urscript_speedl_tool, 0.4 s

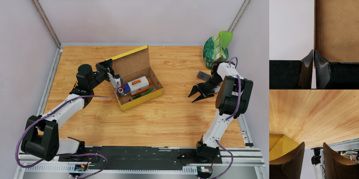R 314 893 456, -38 91 -17, 40 -1 -92, 38. L -128 704 571, 65 11 75, 10 97 -23, 2. Camera 956, -1 87 50, 100 1 0

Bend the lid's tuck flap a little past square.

speedl(in_tool([0.000, 0.000, 0.000, 0.00, 0.00, 0.00]), a=5) # right
rq_move(147) # right
speedl(in_tool([-0.002, 0.015, 0.000, 0.29, -0.01, 0.60]), a=5) # left
rq_move(255) # left
